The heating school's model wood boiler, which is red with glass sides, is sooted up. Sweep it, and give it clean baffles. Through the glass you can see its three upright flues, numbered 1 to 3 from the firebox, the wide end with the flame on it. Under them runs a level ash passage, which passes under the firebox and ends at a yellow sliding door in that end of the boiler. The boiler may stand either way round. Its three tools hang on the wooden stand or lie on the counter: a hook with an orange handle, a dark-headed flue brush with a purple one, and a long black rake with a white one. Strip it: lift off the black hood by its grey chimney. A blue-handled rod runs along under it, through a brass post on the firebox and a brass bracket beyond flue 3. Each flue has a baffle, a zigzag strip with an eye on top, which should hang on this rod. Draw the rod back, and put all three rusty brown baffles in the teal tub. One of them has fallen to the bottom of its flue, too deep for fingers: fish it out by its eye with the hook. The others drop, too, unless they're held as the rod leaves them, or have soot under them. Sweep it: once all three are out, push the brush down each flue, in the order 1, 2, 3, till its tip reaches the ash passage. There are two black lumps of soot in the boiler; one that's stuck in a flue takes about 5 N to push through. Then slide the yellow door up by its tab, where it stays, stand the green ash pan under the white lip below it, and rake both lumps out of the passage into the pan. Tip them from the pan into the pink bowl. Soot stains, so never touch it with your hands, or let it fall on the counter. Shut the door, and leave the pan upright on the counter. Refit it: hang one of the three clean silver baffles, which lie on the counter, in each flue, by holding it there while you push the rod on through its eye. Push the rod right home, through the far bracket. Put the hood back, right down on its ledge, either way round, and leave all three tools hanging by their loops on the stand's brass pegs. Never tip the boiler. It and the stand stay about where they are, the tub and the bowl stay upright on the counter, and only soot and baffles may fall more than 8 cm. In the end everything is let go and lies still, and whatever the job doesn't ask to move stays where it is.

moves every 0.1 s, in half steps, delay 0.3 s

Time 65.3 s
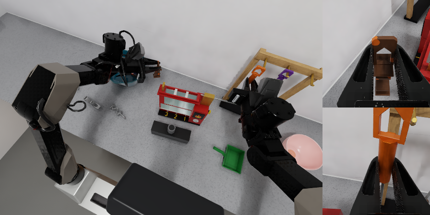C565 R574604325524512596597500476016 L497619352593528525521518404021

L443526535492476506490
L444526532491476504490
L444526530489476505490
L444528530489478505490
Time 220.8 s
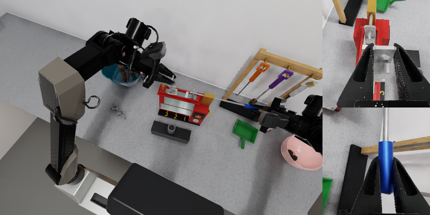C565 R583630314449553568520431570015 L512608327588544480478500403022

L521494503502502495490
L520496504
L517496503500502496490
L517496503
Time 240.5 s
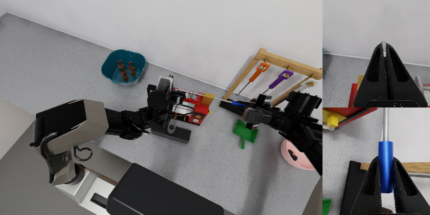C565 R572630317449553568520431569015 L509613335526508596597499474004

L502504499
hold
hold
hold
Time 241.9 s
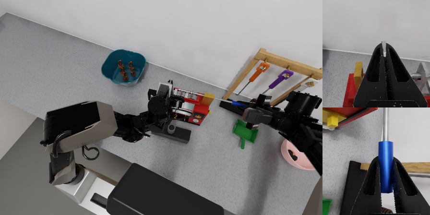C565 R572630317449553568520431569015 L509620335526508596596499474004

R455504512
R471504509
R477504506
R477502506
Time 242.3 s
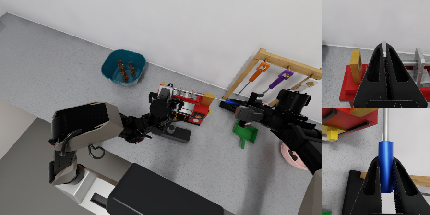C565 R565630319449553568521431569015 L509625335526509596596501474004

R480502505
R483502506
R485502505
R485502505
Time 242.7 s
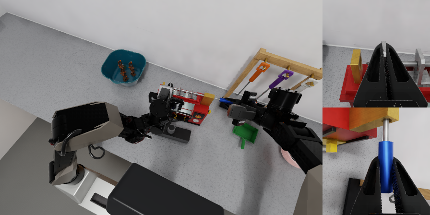C565 R560630320449553568520431569015 L509625335526509596596501474004

R486502504
R486500504
R485500505
R491502504
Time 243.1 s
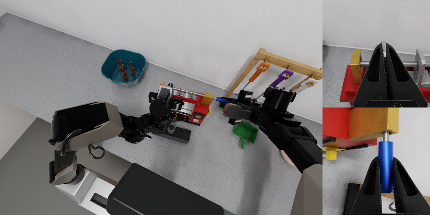C565 R557630321449553568520430569015 L509625335526509596597501474004

R495502503
hold
hold
hold
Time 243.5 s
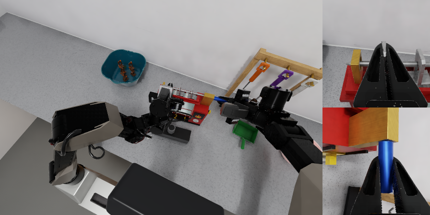C565 R555630322449553568520430569015 L509625335526509596597501474004

hold
R500502500500500500519 L500506500499502498498
R500502500500500500520 L500514500
R501502502499500498515 L498514501498500501514
R505500502 L497510499499500503514
R504500500 L499504498501500502510
R504500500 L499504498
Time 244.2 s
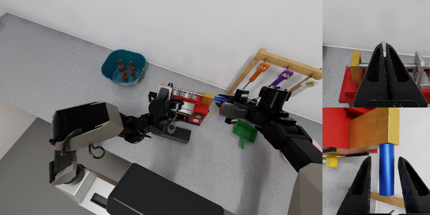C565 R554630322449553568520431569032 L509625335527508596596499473005

L500506500
L499506498
L499504498
L495480480
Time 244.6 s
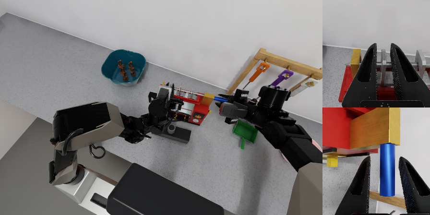C565 R554631322449553567520431570033 L509625335527508596596499473016

L491456460
L494458463
R512486483 L496474458495512498540
R524474467 L490496450489520505540
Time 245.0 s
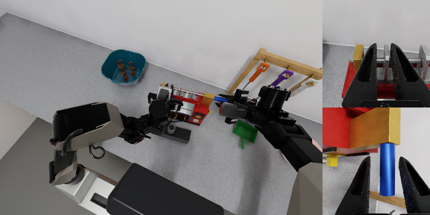C565 R554631322449553568520431570033 L508625334525509596597501474016

R535464457502508504500 L489514441486524508525
R537462456505514506500 L489516441485526507507
R529478462508524512506 L490526445486526508500
R524490467507532515506 L489530448487526510500
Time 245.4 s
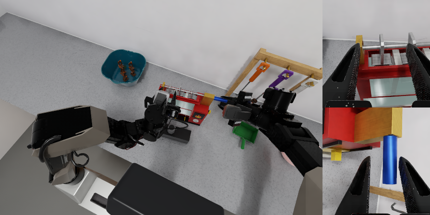C565 R557629318450554568520431570033 L506624326533515593594503466052

R518500467507534515500 L490534450485526511500
R519500469508534514500 L491536451484528509500
R517498470509534516500 L492536453486528508500
R515498471508534516500 L491540456487528510500
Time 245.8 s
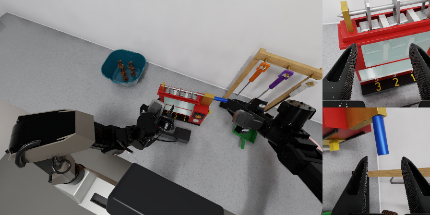C565 R563624312459546579538430560038 L505631316548528584586506449056

R513498472508532514500 L493542455485530511500
R513496472508532514500 L491542456485530511500
R513498472509532516500 L489542461485528511500
R512496473509534516500 L488546464486528513500
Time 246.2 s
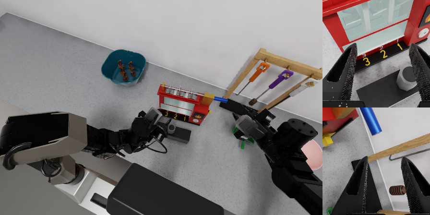C565 R569623307478537590560432543038 L504639306561540568573505432056

R512498473508534516500 L489548467486526513500
R512496473509532516500 L490550469484524514500
R512496473509532516500 L492532484491512509500
R512498473509532516500 L495514498
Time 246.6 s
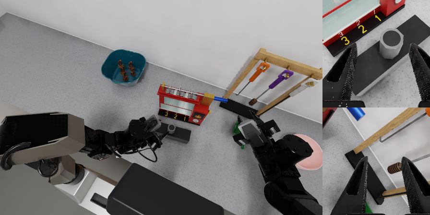C565 R573622302499530595575437521038 L503648297571551549555502417056

R512496474509532516500
R512496474509532516500
R512496474509532516500
R512496474509532516500
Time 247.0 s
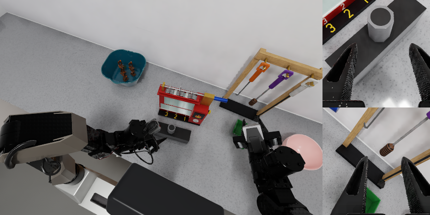C565 R577621297520524595584446496038 L502653294572557540548500412056

R511496477508532514500
R511494477508532514500
R511494477509532516500
R513494476509532516500
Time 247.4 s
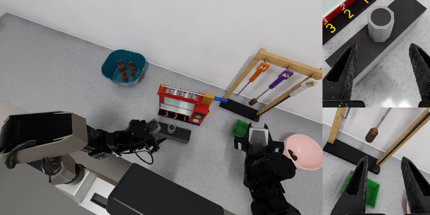C565 R582621292542522588585456471038 L502653294572557540548500412056

R513494476509532516500
R514492478509532516500
R514492478509532516500
R514492478511532515500
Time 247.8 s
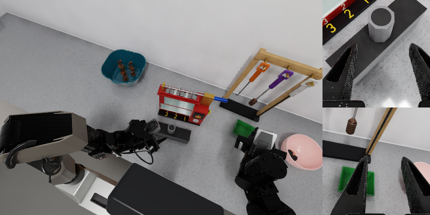C565 R585620286561522576578467447038 L502653294572557540548500413056

R514492478510532513500
R515492480508532514500
R515492480509534516500
R517490479509534516500
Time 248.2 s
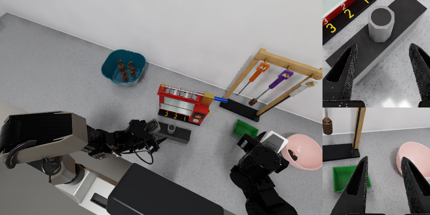C565 R589619280576525561565480427038 L502653294572557540548500413056

R514490483506530513500
R511492486504524509500
R508496490502520508500
R505498496500510504500
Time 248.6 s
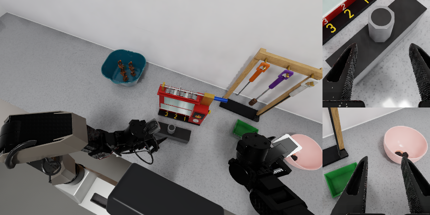C565 R593618275586530542546493412038 L502653294572557540548500413056

R507496497499510503500
R509498491503516507500
R509498491503518507500
R509498491501516506500
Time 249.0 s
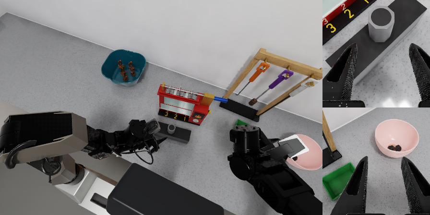C565 R594618273588534533536497407038 L502653294572557540548500413056

R506500495500510504500
hold
hold
hold
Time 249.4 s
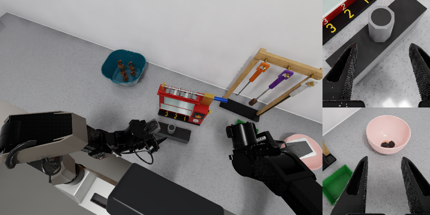C565 R596617270590537524525501403038 L502653294572557540548500413056

hold
L510508507500500500490
L521518512500502500490
L529526515499502503495
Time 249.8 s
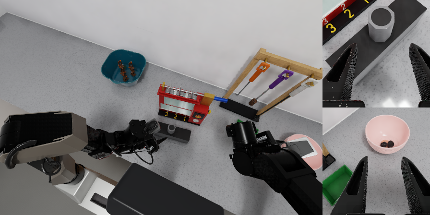C565 R596617270590537523524501403038 L502653294572557540548500413056

L530528517
L520518511
L518518510
L520516511
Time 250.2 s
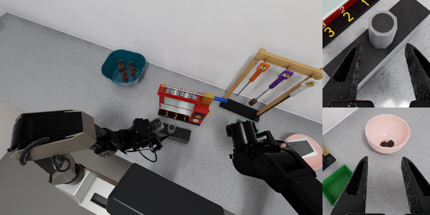C565 R596617270590537523524501403038 L505656296572557540548500412047

L520514511
L511512506
L511508504
L513508505
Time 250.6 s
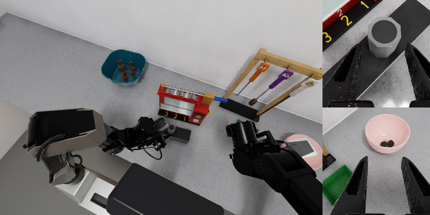C565 R596617270590537523524502403038 L508659298571558540548501412047

L516508506
L514510507
L514510507
L511506506
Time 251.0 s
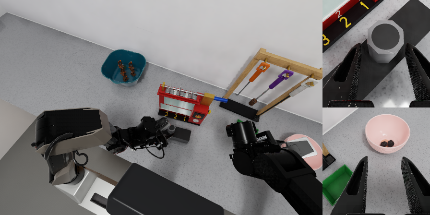C565 R596617270590537523524501403038 L510661299571558540548501412047

L507502501500500500460
L504500500500500500460
L504498498500502500468
L504498500500502500470
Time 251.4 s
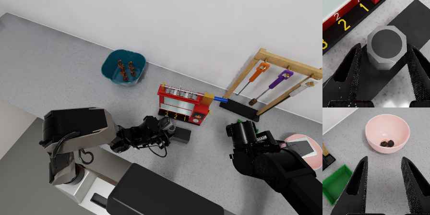C565 R596617270590537523524501403038 L512662300571558540548501412040

L504498500499500498470
L502498499499500498470
hold
hold
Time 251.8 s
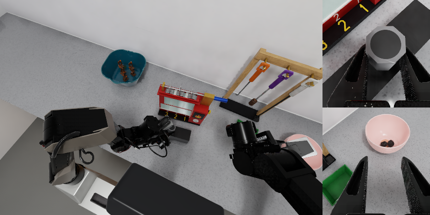C565 R596617270590537523524501403038 L512662300571558540548501412032

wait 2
L501466502
L501432502
L502396510
L511366519505500491490
L511370524506500489490
L507388525506498489490
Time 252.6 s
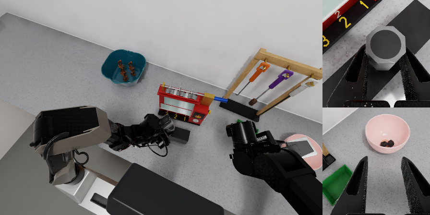C565 R596617270590537523524501403038 L511659300568563538548501412032

L504394529505498491490
L504386533504500494490
L508372542503498492490
L510368546505496491490
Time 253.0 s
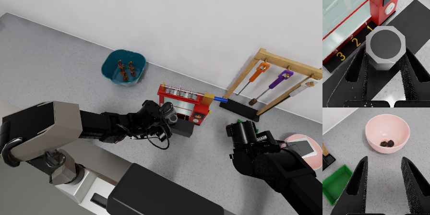C565 R596617270590537523524501403038 L512640303570561538547501412032

L513372551505498491490
L516380554504498494490
L519398561504496494490
L522418562
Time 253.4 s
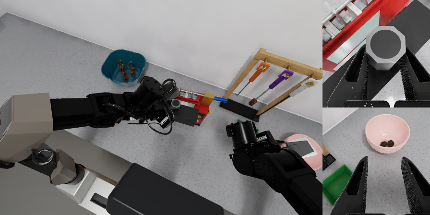C565 R596617270590537523524501403038 L513619310570560538547501412032

L520456559
L518484553
L514502544
L508504527
